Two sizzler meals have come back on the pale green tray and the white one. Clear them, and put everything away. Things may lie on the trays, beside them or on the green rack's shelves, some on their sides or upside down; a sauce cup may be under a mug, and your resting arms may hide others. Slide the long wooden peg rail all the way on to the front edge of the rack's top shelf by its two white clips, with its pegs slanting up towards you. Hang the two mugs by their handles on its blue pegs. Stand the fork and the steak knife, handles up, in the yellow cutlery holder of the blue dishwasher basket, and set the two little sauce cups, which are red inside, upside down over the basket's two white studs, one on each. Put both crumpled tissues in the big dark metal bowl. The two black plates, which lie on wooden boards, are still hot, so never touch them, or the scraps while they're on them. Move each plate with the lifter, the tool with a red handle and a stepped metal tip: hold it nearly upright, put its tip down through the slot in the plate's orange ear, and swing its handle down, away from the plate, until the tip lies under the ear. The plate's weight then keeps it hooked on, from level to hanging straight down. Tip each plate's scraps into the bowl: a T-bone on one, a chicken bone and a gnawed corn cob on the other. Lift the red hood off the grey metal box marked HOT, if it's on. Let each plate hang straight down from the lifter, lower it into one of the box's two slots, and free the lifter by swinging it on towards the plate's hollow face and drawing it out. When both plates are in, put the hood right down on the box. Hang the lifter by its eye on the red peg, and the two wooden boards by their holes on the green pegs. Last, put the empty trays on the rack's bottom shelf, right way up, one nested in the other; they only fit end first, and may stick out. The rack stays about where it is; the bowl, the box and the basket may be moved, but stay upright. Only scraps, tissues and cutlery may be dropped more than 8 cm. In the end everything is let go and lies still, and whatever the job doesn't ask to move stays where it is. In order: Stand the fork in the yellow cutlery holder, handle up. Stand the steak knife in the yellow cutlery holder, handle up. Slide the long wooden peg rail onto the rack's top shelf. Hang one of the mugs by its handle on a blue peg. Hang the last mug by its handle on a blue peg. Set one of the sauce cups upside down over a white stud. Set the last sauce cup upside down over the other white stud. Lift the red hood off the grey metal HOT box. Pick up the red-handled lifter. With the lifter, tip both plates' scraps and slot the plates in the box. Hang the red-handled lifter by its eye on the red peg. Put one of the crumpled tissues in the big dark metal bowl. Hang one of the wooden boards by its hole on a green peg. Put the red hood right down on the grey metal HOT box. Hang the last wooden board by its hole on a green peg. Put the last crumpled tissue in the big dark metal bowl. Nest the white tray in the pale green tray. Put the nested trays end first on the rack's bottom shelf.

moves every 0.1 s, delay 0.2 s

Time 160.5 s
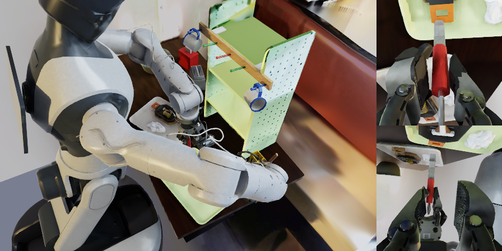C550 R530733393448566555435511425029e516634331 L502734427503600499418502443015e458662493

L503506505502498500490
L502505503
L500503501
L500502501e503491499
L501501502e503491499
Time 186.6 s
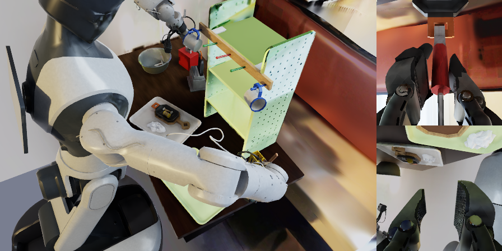C550 R530733393448566555435511425030e516634331 L512705553555583512481498598015e427596519

L493522500501499496490
L494517500501499495490
L494514500500500494490
L491511500501500491490
L490509500502499488490
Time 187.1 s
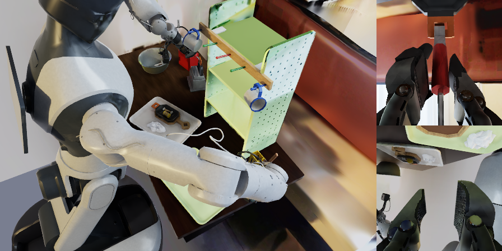C550 R530733393448566555435511425030e516634331 L510714553565575514481498598015e427602524

L487511498502499486490
L486511498502499484490
L485513499501499484490
L487514499501500485490e498531513
L490514499502500484490e501535511
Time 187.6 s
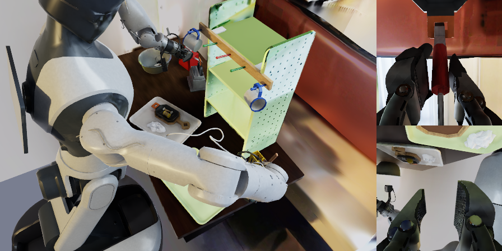C550 R530733393448566555435511425030e516634331 L506717552582554516481499598015e423611530

L491514499503499484490
L490515500502499484490
L492515499502500484490
L492515500502500484490
L491516500502499484490
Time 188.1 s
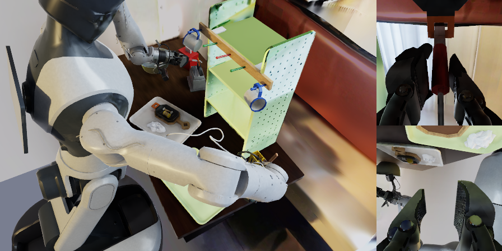C550 R530733393448566555435511425030e516634331 L503722552595525518481500598015e422629535

L489510499501499492490
L489504498e484507506
L489494500e478496508
L487491501
L492495500
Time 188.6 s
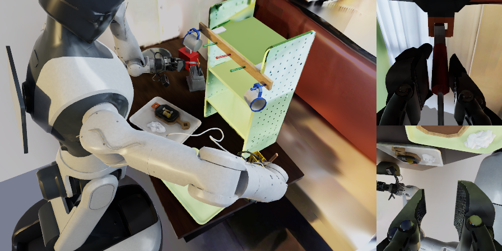C550 R530733393448566555435511425030e516634331 L499725551598509518482501598015e420643536

L497499501
hold
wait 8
L494491499495496504490
L488483498491493508490
L492484498489491509490
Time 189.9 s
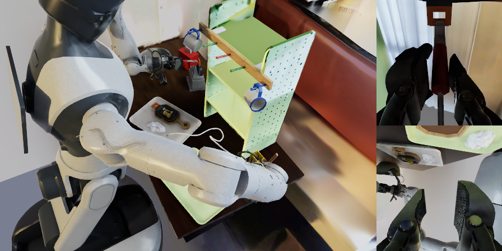C550 R530733393448566555435511425030e516634331 L496723551597510520480502598015e415640538

L498492499488489509490
L501497498488489510490
L502499498488489510490
L502499498489489510490
L503498497489489509490
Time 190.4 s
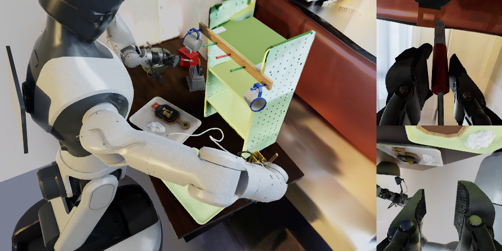C550 R530733393448566555435511425030e516634331 L492721551588534533460516590015e408627539

L502496496489488508490
L500496495490488509490
L499495494489488509490
L499494494489488507490
L497492493489488507490
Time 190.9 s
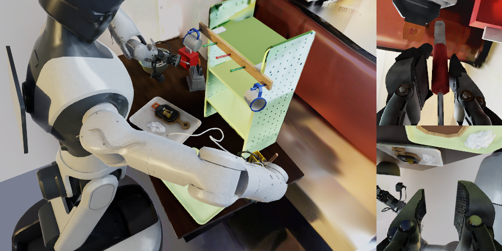C550 R530733393448566555435511425030e516634331 L491722550570557543437522574015e406619538

L494491492489487507490
L494488491489487506490
L493488490488488506490
L491487490488487506490
L489485491488487505490
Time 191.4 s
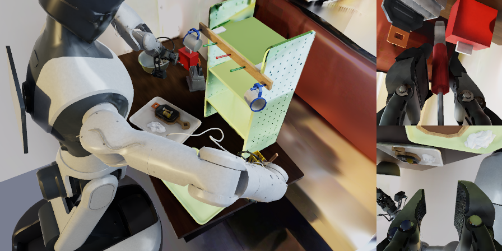C550 R530733393448566555435511425030e516634331 L486719547549575544418524551015e402615537

L488484489488488504490
L486483489488487504490
L485483487487487504490
L485482487487487504490e491482493
L485485486488487504490e497477490
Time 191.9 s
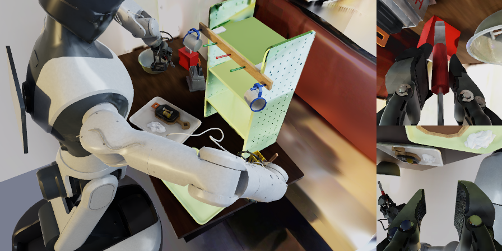C550 R530733393448566555435511425030e516634331 L477713542530589534405523523015e396611536

L484487488490487505490
L484492487490486505490
L486495486491485505490
L486500485492484505490e513479489
L487503484492484504490e515478487
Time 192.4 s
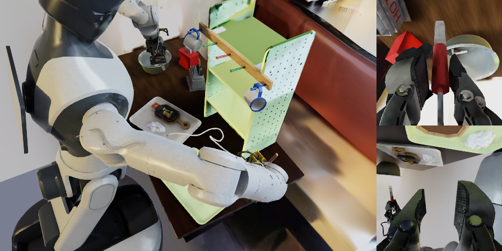C550 R530733393448566555435511425030e516634331 L468708534515597519402516493015e393604533

L487507485493483504490
L489511483494483504490
L490517481495483504490
L491520480495482503490
L492523479496482502490
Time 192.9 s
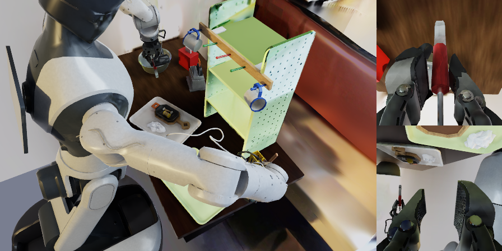C550 R530733393448566555435511425030e516634331 L462711525504600508408507461015e399598530

L494526478496482501490
L494529477496483501490
L494527480497485501490
L495519485498490501490
L497517489498494500490
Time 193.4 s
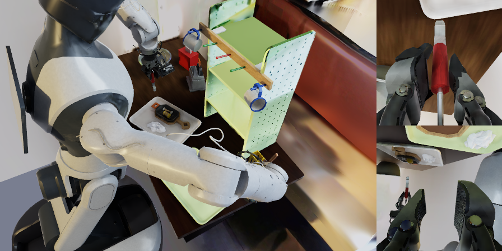C550 R530733393448566555435511425030e516634331 L459724515501600501427502432015e407602531

L499517492498495499490
L498516493499496500490
L500512495499496500490e510505500
L500509495499497500490
L499508498
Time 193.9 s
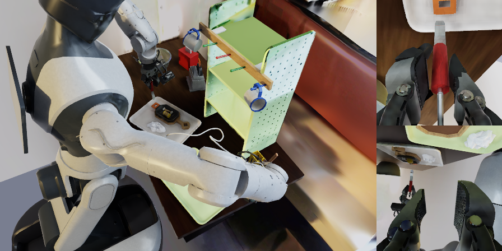C550 R530733393448566555435511425030e516634331 L458732511501600499435500424015e412607532

L499507497500498500490
L500507498
L501506497499498500490
L500506497
L501504498
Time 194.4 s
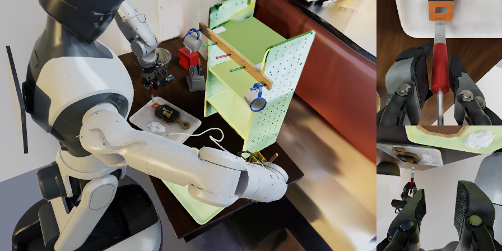C550 R530733393448566555435511425030e516634331 L458736509502600498439499421015e415609533

L501502499
hold
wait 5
L502503499500502499490
L504506498500505499490
L503508498500504500490
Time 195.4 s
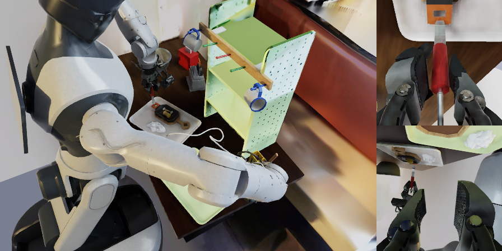C550 R530733393448566555435511425030e516634331 L458737509502600497439499421015e416610533

L503509497
L503510497
L503510497
L498506500496500495490
L494503503491500489490
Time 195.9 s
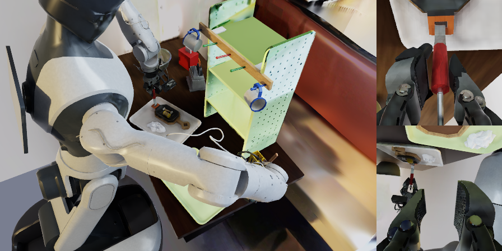C550 R530733393448566555435511425030e516634331 L460742508502600497436500423015e418613533

L489503506489499488490
L489503507489499488490
L489503506490499488490
L489504507490498488490
L490506507489499488490
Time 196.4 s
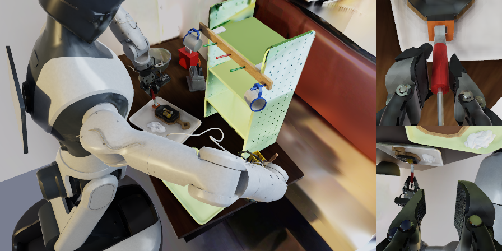C550 R530733393448566555435511425030e516634331 L458743509522596482435501424015e404617537

L490507508489499488490
L489508508489499488490
L488509507489499487490
L489511507488499487490
L489512507488499487490e498522502
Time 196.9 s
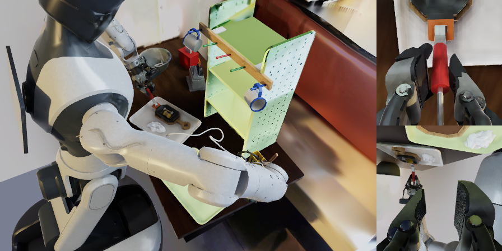C550 R530733393448566555435511425030e516634331 L455745512545582464435502424015e388625540

L490512507488499487490
L489513505488499488490
L490514504490500488490
L491514503490500489490
L493512501491500492490
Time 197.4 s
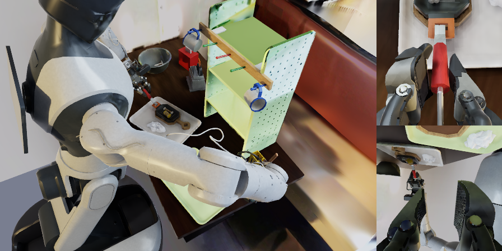C550 R530733393448566555435511425030e516634331 L452749515564557449436503423015e388637541

L494510501494500494490
L496504501495500494490
L497500500496500495490
L498495500497500497490
L500491501498500498490
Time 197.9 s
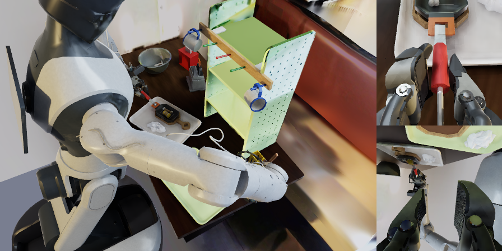C550 R530733393448566555435511425030e516634331 L450752516571540442436502423015e395648540

L500483501
L499477500
L500484501
L501493501
hold
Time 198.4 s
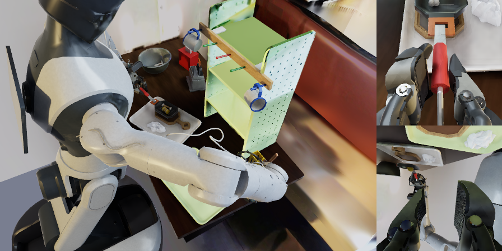C550 R530733393448566555435511425030e516634331 L449746516572536441436503423015e391645541

hold
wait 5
L499481501499502501490
L498462502499504502490
L500469509500509504490
L499484513499514506490
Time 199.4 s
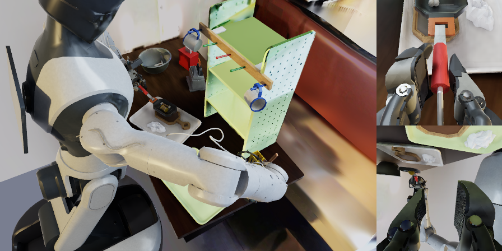C550 R530733393448566555435511425030e516634331 L448740515569538439434499425015e388641541

L489493521501509507490
L480496526503502506490
L482497521503499504490
L484492520503492501490
L483487522503488499490
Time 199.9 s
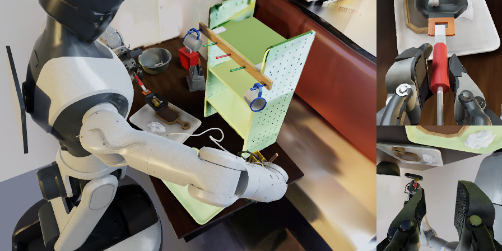C550 R530733393448566555435511425030e516634331 L442734523556545430425492434015e383634540

L488490514502490498490
L498491509501493497490e501487499
L490487514502489497490e521471504
L479487519503484499490
L473490520503482501490
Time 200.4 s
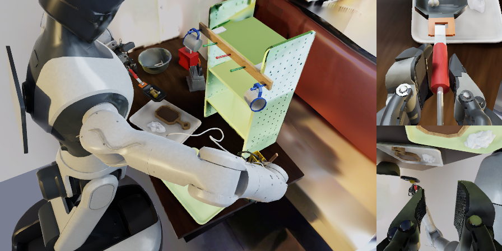C550 R530733393448566555435511425030e516634331 L436729531568546442437496422015e371630537

L477490519502482500490
L480491517502482500490
L481493517502482501490
L483495516501481501490
L485496515500481501490
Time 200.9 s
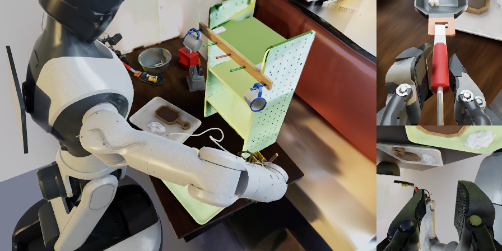C550 R530733393448566555435511425030e516634331 L425724541583546470466500406015e377619536

L488497513500481501490
L489498513501481502490
L490500512500482502490
L491501512499482502490e496493497
L491501512499482502490e497493497
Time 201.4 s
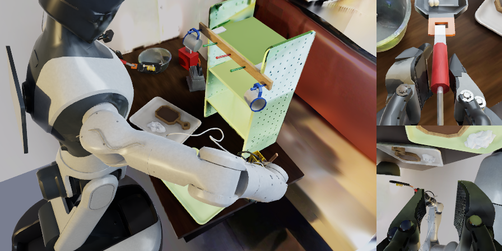C550 R530733393448566555435511425030e516634331 L419722549588548501501501400015e378615535

L492500512500481502490
L492500511500483503490
L494500508500486502490
L495499508500489501490
L497499504500494501490
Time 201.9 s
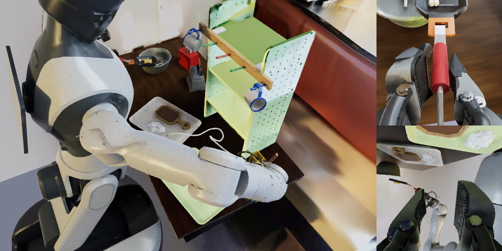C550 R530733393448566555435511425030e516634331 L414723555581552528533500406015e378612534

L497500505500495501490
L496500506500493501490
L496500506500491501490e507498501
L496500506500491502490e508498501
L498500504500494501490
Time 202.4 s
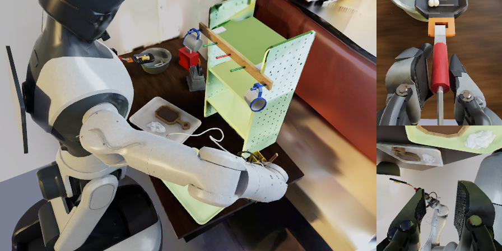C550 R530733393448566555435511425030e516634331 L412723557575553539546500411015e378611534

L500499503
L501499502
hold
hold
hold
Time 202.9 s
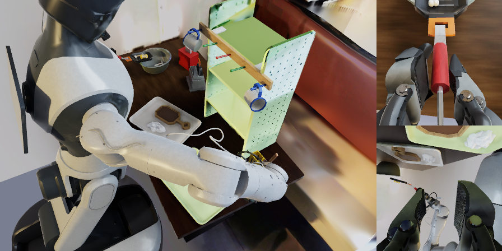C550 R530733393448566555435511425030e516634331 L411723559571554544553500415015e381609533

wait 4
L506490506496501507490
L512480512491502514490
L518472516491504515490
L518474514492504516490
L518475514492504516490e547465470
L518475513492504516490e547473470
L517478515493504517490
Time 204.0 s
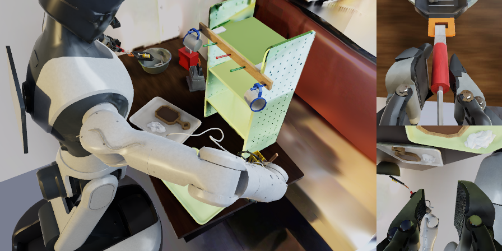C550 R530733393448566555435511425030e516634331 L417714564557576531550498414015e398591524

L519480515493504517490
L520482515493504517490
L521484515493504517490
L520484515493503517490
L520483514492503518490e520507495
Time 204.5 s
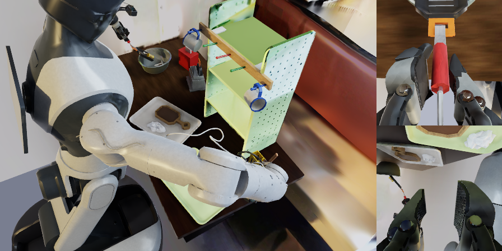C550 R530733393448566555435511425030e516634331 L426704571532594515547499412015e418584512

L521485515493504518490e511509503
L526486515493504515490
L525490513493504515490
L522494512494503514490e503519517
L519496510496503510490e495516519
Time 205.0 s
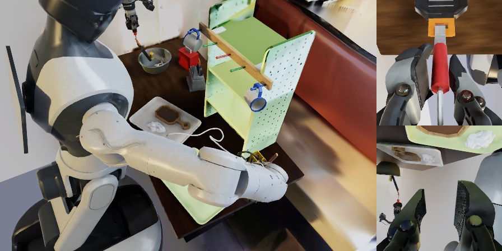C550 R530733393448566555435511425030e516634331 L436696577501600500543499410015e429590511

L517498508496502506490
L513499506497501506490
L509501505498501506490
L507501505498501504490e497512511
L506501504499500503490e495510511
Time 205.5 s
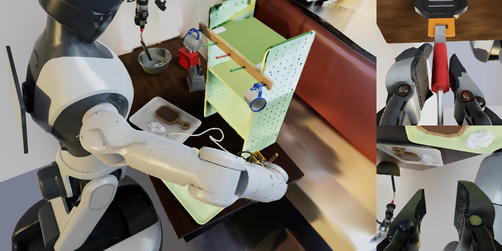C550 R530733393448566555435511425030e516634331 L444694581485599493540499408015e431598518

L506500503499500503490
L506500502498501504490
L505500503498501503490
L503501503499501503490
L501501502
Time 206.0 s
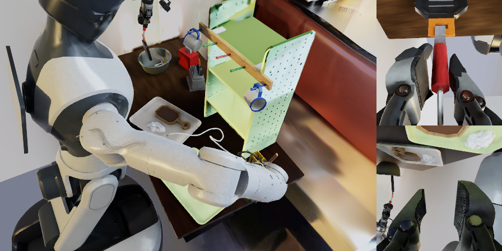C550 R530733393448566555435511425030e516634331 L447694582478597490539499408015e431603522

hold
hold
hold
L504486498501506499490
L509472495502512498490
L515475493503517497490
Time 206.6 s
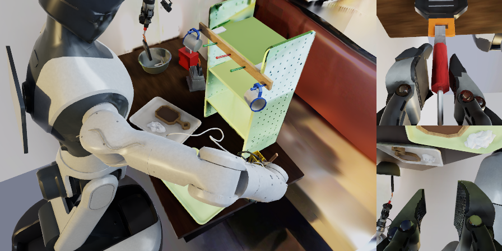C550 R530733393448566555435511425030e516634331 L448693583476597490537499407015e432605522

L515486492503518498490
L513495490503518499490e495482489
L514498491504519498490e490483493
L518501489502520496490
L516501489502519498490
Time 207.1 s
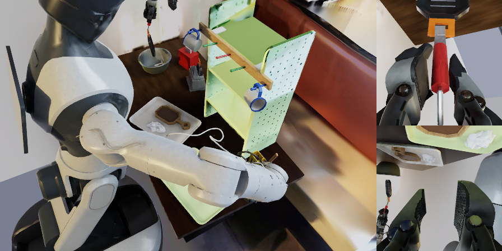C550 R530733393448566555435511425030e516634331 L455686580479598503508505400015e432595515

L514501490503519499490
L514502489503519499490e486490500
L514502489503519499490e482491505
L517502488501519498490
L515502489502519499490
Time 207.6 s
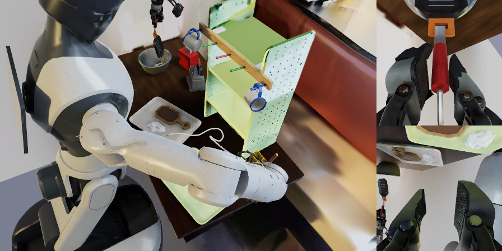C550 R530733393448566555435511425030e516634331 L462687576485598515473511404015e428589512

L512502490502519500490
L511502490502520500490
L511502491501520500490e486498507
L511503491501519500490e486500508
L511503490501519500490
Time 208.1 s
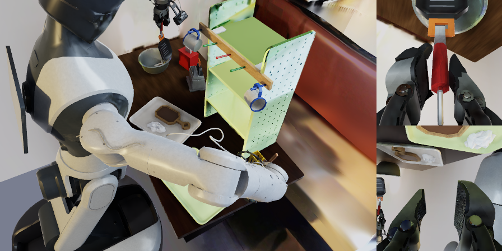C550 R530733393448566555435511425030e516634331 L470688572492597524441515421015e423587513

L510502490501519500490
L509502491501519501490
L508502491500519501490
L508502491500519501490
L507502492500519500490e496498499
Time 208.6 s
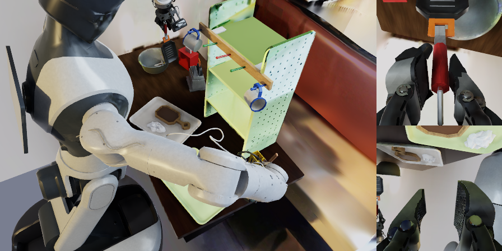C550 R530733393448566555435511425030e516634331 L475689568500596528417516447015e417587516

L506502491499519500490e499496496
L503501494500519502490
L504501494500519501490
L506501492499519500490
L506501493499519500490e503495493
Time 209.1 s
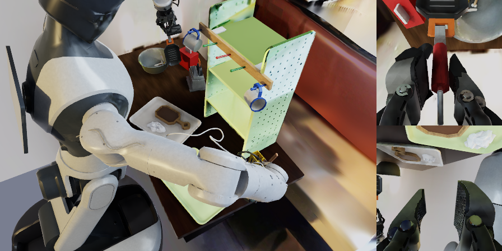C550 R530733393448566555435511425030e516634331 L479690564509596526403514479015e414587517

L507501493500519500490e507493490
L503500496501518502490
L505500496500518501490
L507499496501519500490
L508499496501519500490
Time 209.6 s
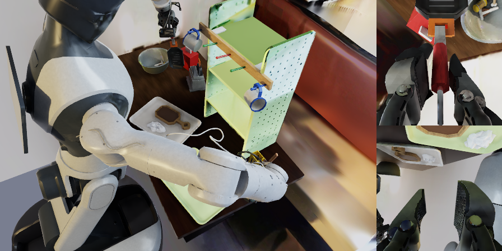C550 R530733393448566555435511425030e516634331 L483690560517597520402514514015e413586516

L508499496501518500490
L510498497502518500490
L511498496502519500490
L513497497502519500490
L513497497503519501490
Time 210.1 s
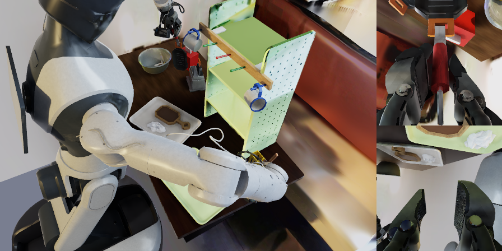C550 R530733393448566555435511425030e516634331 L488690557524596514413515548015e414586516

L515496497503519501490
L516496497503518501490
L518495499504518501490
L519495498504519501490
L520494498504519502490
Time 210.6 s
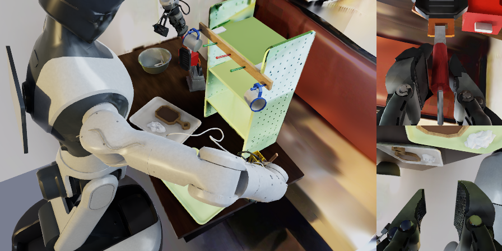C550 R530733393448566555435511425030e516634331 L496688555527596509435511575015e418587516

L520494499504518502490e519504493
L521495499505517502490
L516498501505515503490
L512499500503511502490
L509503500502508501490
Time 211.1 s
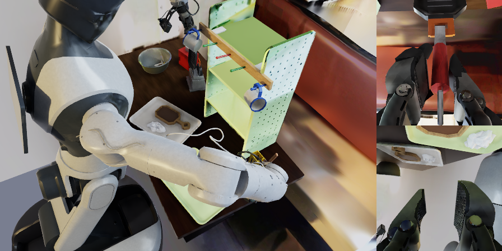C550 R530733393448566555435511425030e516634331 L506685553527596507464504593015e426589513

L507506500501506501490
L506507500501505501490
L505505500501505501490
L505505500501504501490
L505505500502504501490
